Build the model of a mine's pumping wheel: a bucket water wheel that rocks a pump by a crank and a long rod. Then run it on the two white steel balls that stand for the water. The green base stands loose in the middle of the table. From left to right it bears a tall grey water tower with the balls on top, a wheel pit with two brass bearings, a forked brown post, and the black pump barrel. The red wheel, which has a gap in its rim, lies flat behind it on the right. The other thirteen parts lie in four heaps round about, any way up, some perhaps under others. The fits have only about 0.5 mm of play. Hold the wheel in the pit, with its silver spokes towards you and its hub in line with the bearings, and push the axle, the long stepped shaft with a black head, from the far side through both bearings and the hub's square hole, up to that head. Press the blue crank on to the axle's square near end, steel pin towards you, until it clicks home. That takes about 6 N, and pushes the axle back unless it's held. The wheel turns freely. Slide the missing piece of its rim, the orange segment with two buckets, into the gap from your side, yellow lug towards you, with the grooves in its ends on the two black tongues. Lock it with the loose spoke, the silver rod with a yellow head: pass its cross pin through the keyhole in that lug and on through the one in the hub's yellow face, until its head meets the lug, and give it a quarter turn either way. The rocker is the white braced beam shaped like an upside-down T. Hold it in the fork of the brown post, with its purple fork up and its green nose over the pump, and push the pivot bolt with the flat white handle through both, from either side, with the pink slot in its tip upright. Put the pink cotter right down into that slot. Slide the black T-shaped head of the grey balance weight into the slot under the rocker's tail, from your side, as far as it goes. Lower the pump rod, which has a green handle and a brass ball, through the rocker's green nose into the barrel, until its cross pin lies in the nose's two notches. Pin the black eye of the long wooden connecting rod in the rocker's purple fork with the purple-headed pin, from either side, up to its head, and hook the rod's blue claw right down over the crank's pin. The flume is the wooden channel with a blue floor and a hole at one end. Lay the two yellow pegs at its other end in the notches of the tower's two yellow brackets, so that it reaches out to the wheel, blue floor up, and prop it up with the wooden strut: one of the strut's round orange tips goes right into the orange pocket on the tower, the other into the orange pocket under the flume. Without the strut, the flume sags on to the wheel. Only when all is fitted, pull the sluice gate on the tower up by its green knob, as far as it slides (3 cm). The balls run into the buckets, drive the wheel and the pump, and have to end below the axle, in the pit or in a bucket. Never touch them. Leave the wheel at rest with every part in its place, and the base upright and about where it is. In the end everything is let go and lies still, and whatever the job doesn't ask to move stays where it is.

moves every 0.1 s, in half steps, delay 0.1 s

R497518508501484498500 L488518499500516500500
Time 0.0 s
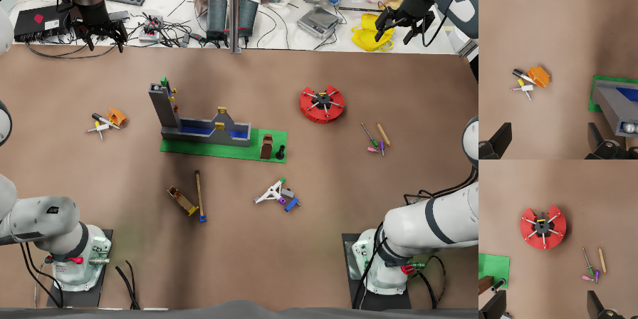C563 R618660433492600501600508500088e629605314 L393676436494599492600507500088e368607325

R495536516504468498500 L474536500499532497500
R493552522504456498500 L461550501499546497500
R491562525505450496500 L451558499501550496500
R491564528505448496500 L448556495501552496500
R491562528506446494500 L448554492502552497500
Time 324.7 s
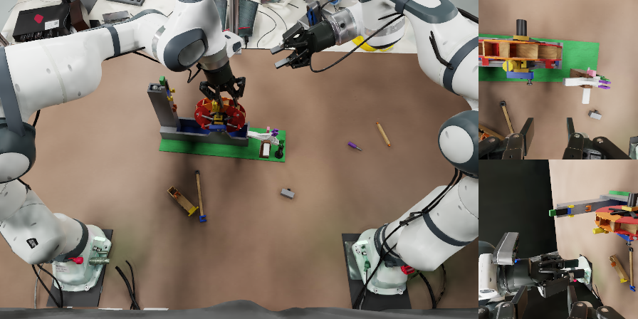C563 R525656412410532470536593494048e619608320 L495686392522597493597478494043e388609319

R484508539544456510500 L550514475510552488513
R485508538543456511500 L550522475510550488500
R485510538542454513500 L550530475510550488500
R483510537539454514500 L550536475510550488500
R481510536538454515500 L551542476512550486500
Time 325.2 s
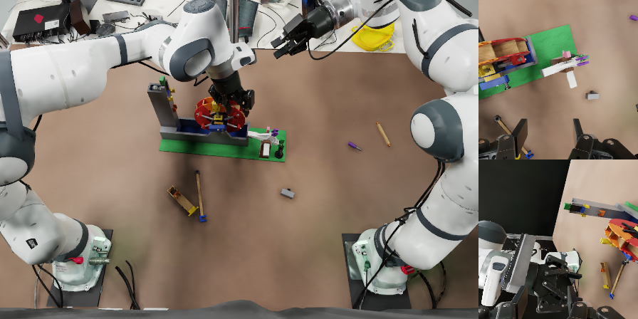C563 R525652416416535458526593525048e612613331 L502688384527596491587472459057e389609319

R480510534538452518500 L553546478512550486500
R480510534537454520500 L555554479513550487500
R478508533534454520500 L556558477513550487500
R480512527523466515500 L556562477513550487500
R480516520514476512500 L557566475513550484500
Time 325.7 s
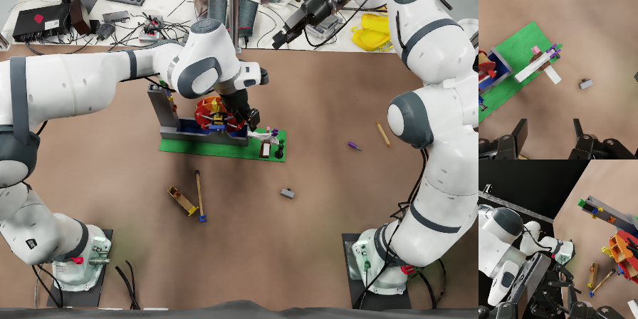C563 R525650420424538448510586549048e608621342 L509695376531594489566470431057e390609319

R480520513506484509500 L557570475513550484500
R481518507503486509500 L557572475513550484500e528524538
R483516503502488508500 L557578475514550486500e530526541
R483514503501488510500 L559580476514550483500
R485518505500492507500 L554584483515548484500
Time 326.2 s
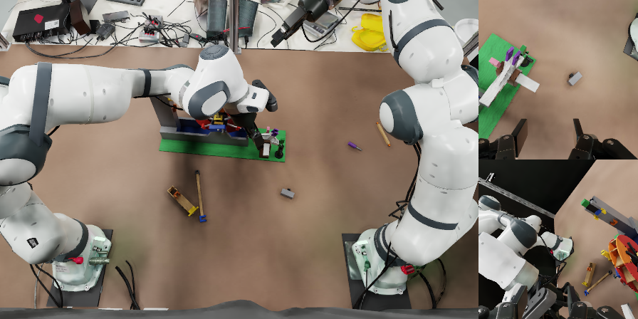C563 R525650421426539445505584554048e606625347 L517706368535592486536472411057e394612321

R488520507501494503500 L553588485515548484500
R491516506 L543566493510534488500
R496506502 L543566490510532488500
L545568489512534486500
R501492498 L540558493509530487500
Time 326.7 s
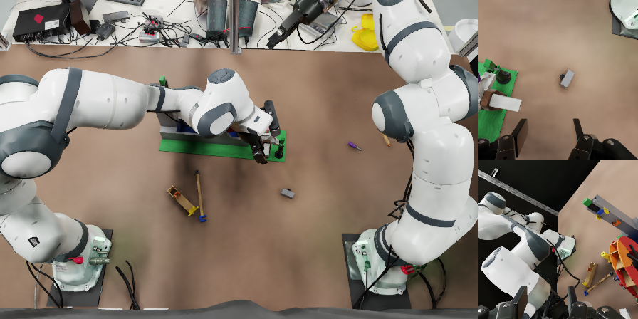C563 R523653422427537443501584554048e605629350 L524720362538591484508479403057e399615326

R504492498 L543568490509532487500
R502494497 L544576488510534485500
R502496497 L539562495509526487500
R501498496 L538564494508524488500
R501498496 L538564494508524488500
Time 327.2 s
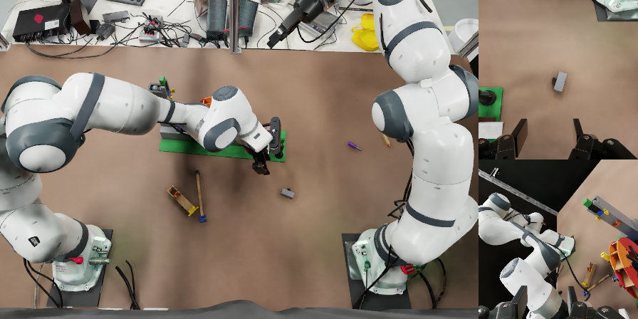C563 R523652423427538443501584555048e605629350 L528731358541589482487486402057e403620330

R501498496 L538564494510526488500
R501498496 L540566493510526488500
R501498496 L538568494510526488500
R501498496 L538570494510526488500
R501498496 L538566496509524489500
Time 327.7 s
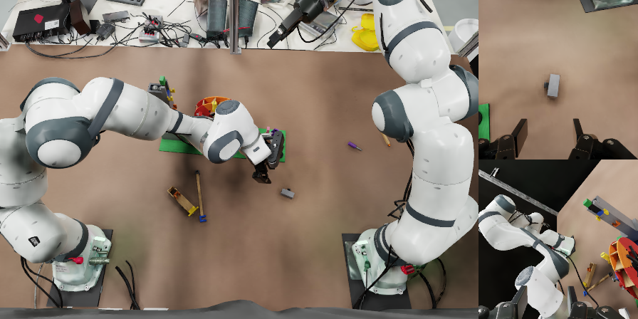C563 R523652423427538443501584555048e605629350 L532742354543588480470493405057e408625335

R501500496 L539560499508520491500
L538548504507514493500
L541540508504510493500
R497502498 L541532510504506493500
L541528510503504495500
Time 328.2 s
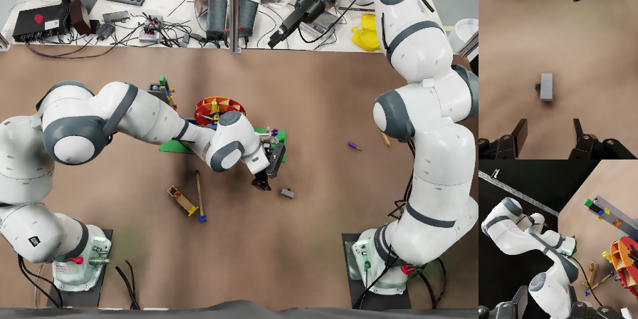C563 R523652422427537443501584554048e605628350 L534751351544587479461498408057e411631338

L539528509503504495500
L539528506
R501502503 L538528508
R502502504 L537530510
R502502504 L534526513
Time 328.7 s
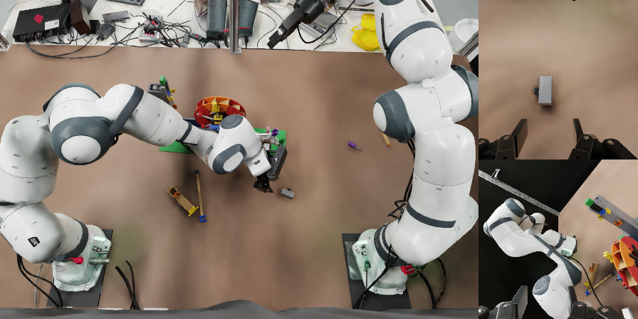C563 R523652422427537443501585553048e605628349 L536753350544587479460498409057e413633339

R502502504 L531522515
R501502503 L529518517
R501502503 L527514518
L525514517
L525514517
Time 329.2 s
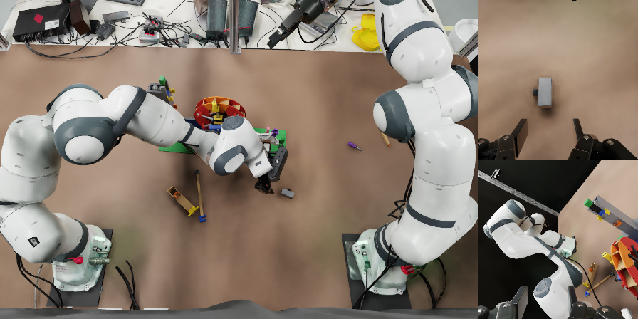C563 R523652422427537443501584554048e605628349 L537755350545587478459498409057e414635340

L522514514
L517512511
L511506505
L506500502
L500494500
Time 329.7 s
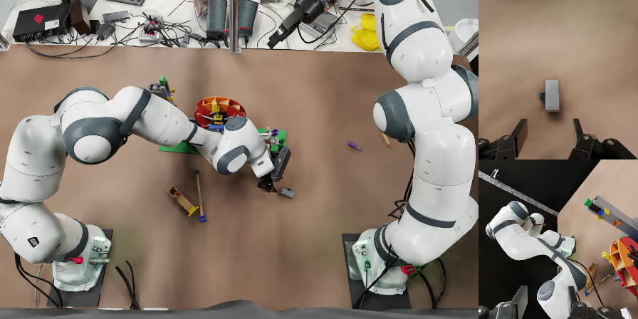C563 R523652422427537443501584554048e605628349 L540757352546587479458500409057e416638342

L496492499
L494494498
L491496499
L491496499
L491496499
L491496499
L491496499
L491496499
L491496499
L491498499
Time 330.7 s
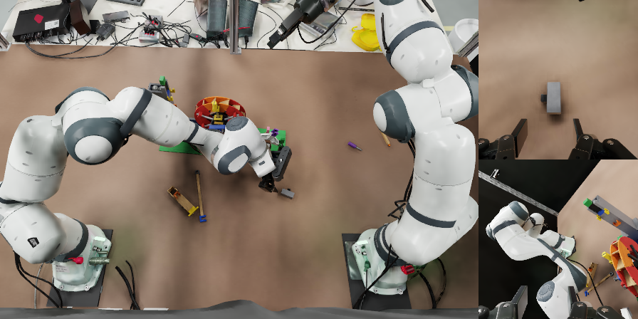C563 R523652422427538443501584554048e605628349 L541757352546586479459500409057e416638342

L492498497
L494500498
hold
hold
hold
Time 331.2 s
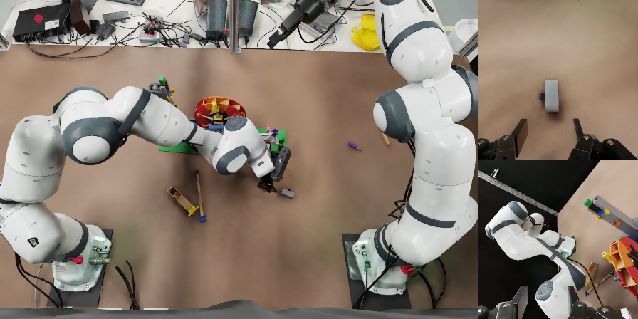C563 R523652422427538443501584554048e605628349 L540756351545587480459500409057e416637341

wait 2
L506506499
L509512497
L514520497
L518526495
L522532493
L525536490498498499500
L532538492
L536538493
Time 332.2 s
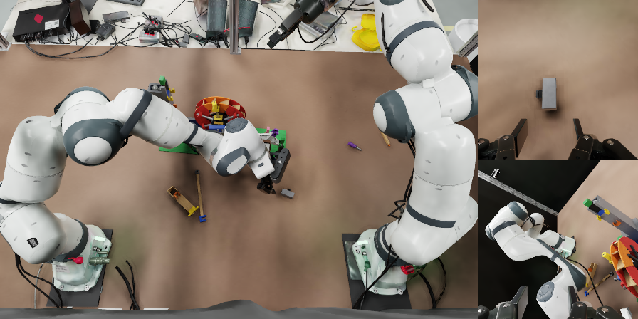C563 R523652422427538443501584554048e605628349 L539759350544587480459499409057e416638341

L541538496
L543538497
L543538500
L540536500
L539536502
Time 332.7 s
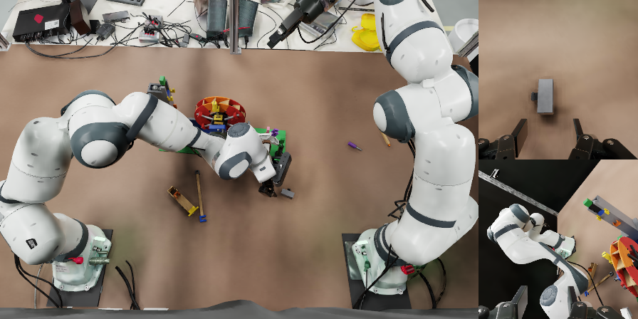C563 R523652422427538443501584554048e605628349 L541762349544587479460499409057e419641341

L538534501
L538534501
L539534499
L536530500
L532524502
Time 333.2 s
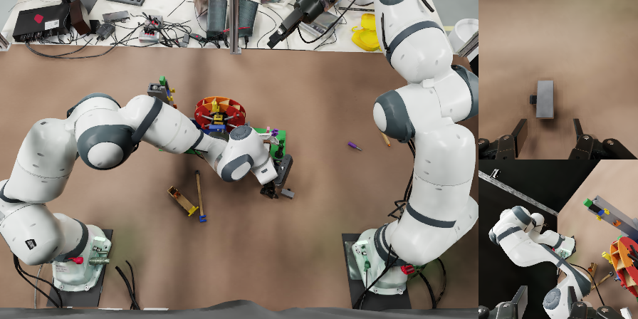C563 R523652422427538443501584554048e605628349 L543765348544587479460499409057e421643341

L531520504
L528518504
L527518503
L527518503
L525518502
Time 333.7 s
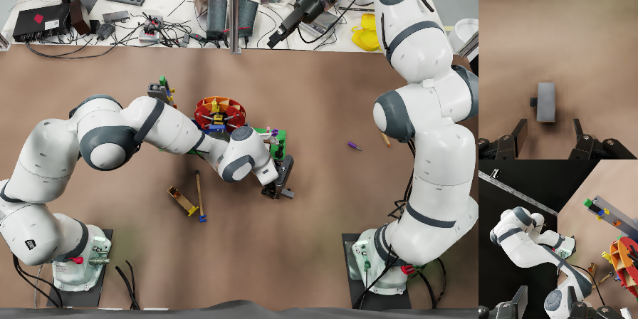C563 R523652422427538443501584554048e605628349 L544766348545587479460499409057e422645341

L518514502
L511508502
L503500502
L499494502
L497492501
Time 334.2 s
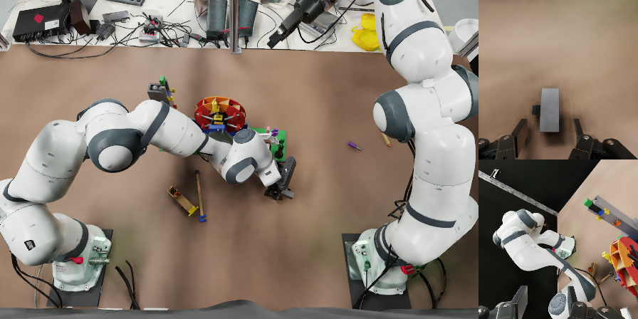C563 R523652422427538443501584554048e605628349 L547769349546586480460500408057e424649342

L496492499
L494494498
L492496497
L492496497
L492496497
L492496497
L492496497
L492496497
L492496497
L492498497
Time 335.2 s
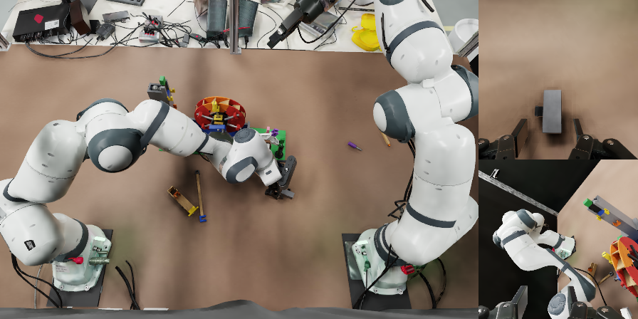C563 R523652422427538443501584554048e605628349 L548769349546586480460500408057e424648341

L492498497
L494500498
hold
hold
hold
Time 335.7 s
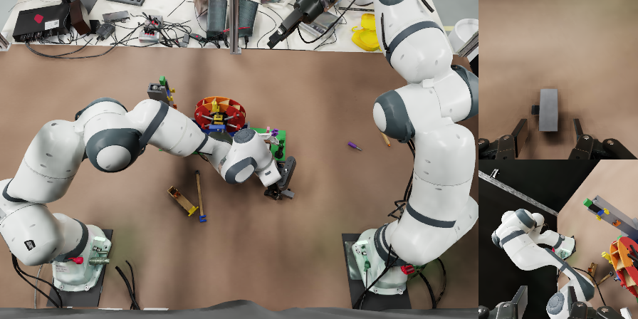C563 R523652422427538443501584554048e605628349 L547768348546587480460500409057e423647341

hold
hold
hold
hold
hold
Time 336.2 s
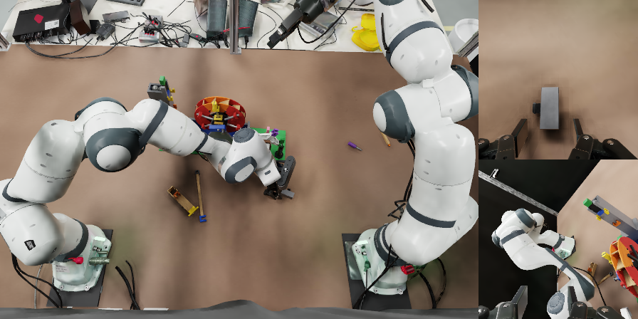C563 R523652422427538443501584554048e605628349 L546768349546587480460500408057e423647341

hold
L503500499500500500460
L503500499500500500460
L503500499500500500460
L503500499500498500461
L503500499500498500476
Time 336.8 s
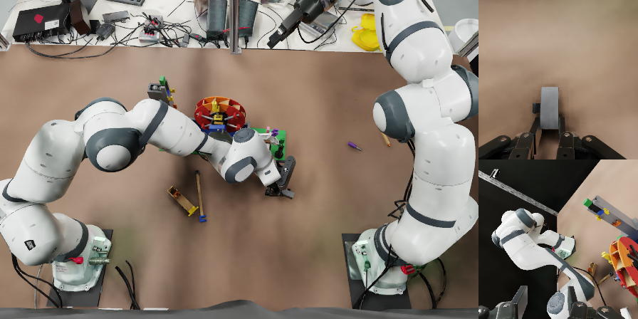C563 R523652422427538443501584554048e605628349 L546768349545587480460500408023e423647341

L503500499501500498478
L503500499501500498478
L503500499501500498479
hold
hold
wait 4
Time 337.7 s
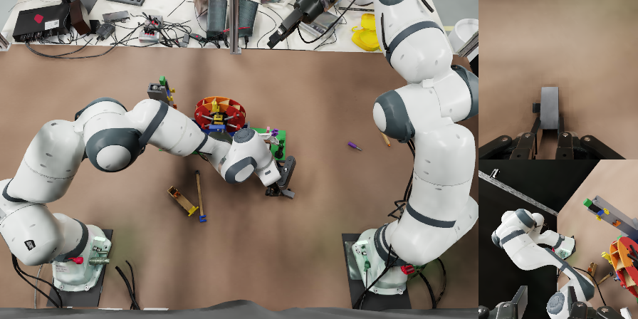C563 R523652422427538443501584554048e605628349 L547768349546587480460500408022e423647341

hold
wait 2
L500488500
L500474500
L500450500
L498430499
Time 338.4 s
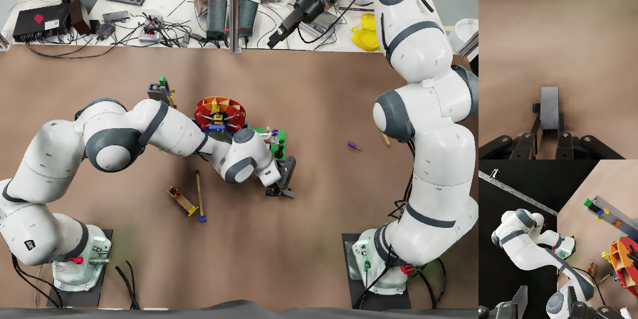C563 R523652422427538443501584554048e605628349 L547767349546586481460501408022e423647341

L493410500
L485398497495498504490
L481420497492498504490
L468422505486494503490
L460426514483492501490
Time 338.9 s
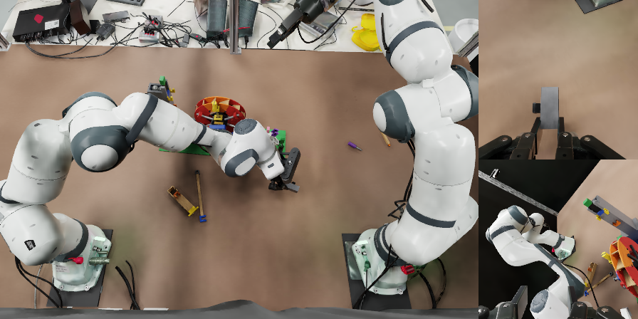C563 R523652422427538443501584554048e605628349 L548753350547586482460503408022e419639339

L451422523477488499490
L447416530475488498490
L455430521479492498490
L453426520481494497490
L456424516479494496490
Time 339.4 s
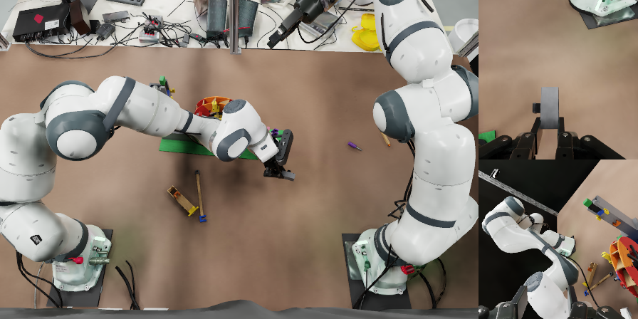C563 R523652422427538443501584554048e605628349 L542740357550584477468493406022e410632341

L457422515479494496490
L454416522476494496490
L451412527476492496490
L450408529474492495490
L461426520479494496490
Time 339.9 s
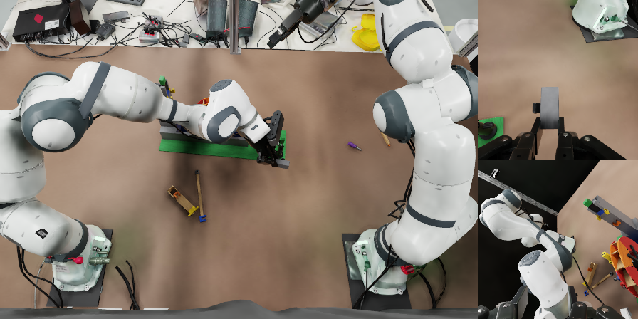C563 R523652422427538443501584554048e605628349 L535728363553580471474482405022e401626342

L459424518479494496490
L461422520477494495490
L457414525476494493490e446474498
L464424522480496494490
L462420525480494494490
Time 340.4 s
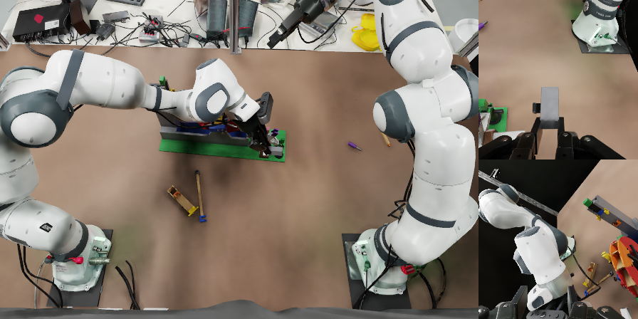C563 R523652422427538443501584554048e605628349 L527716369555575465480471407022e393622342

L464416526476492493490
L461408530473490494490
L469416525477492495490
R484508487 L469412530476492493490
R469516475 L469408532473490494490
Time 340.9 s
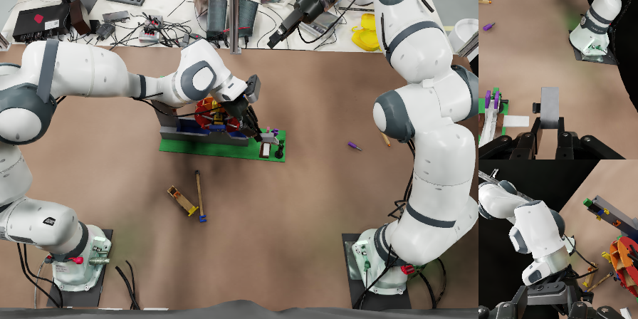C563 R523652422427538443501584554048e605628349 L519706375558570459484460410022e386619342

R452524464 L464400536470490495490
R454526465 L472412532476492493490
R455526463 L471410533474492492490
R462522463 L470408535471490493490
R468520462 L465400539468490493490
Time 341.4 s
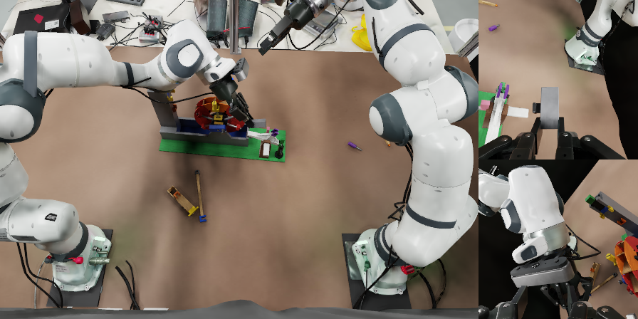C563 R516655418428537441501585553048e602628348 L512696381560564453489449415022e381617341

R477512466 L471412536473492494490
R488506471 L467410538473492494490
R497500476 L465408542470492495490
R502500482 L460404546467490495490
R503500485 L470416542473492494490
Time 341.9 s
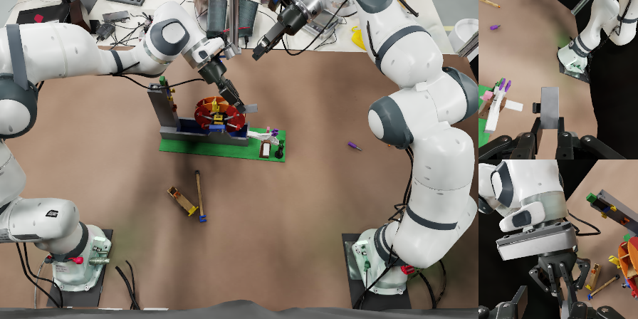C563 R512658415428537441501585552048e601627345 L504685388563557447494436423022e377617342

R503500485 L466418547471492493490
R501500484 L469422547468494493490
R503502485 L469424547468494493490
R504508491 L474428547469494492490
R505512496 L487442537476496489490
